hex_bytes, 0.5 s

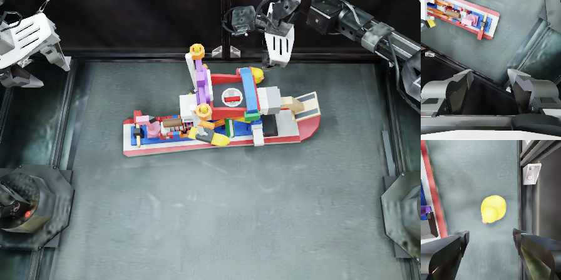R 108 744 490, -24 97 1, 7 1 100, 48. L -318 554 339, 18 97 16, -90 22 -38, 52. Camera 849, -4 94 35, 100 4 0

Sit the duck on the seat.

7FE80380280080080037C7DF88D7ED7E076B82D224
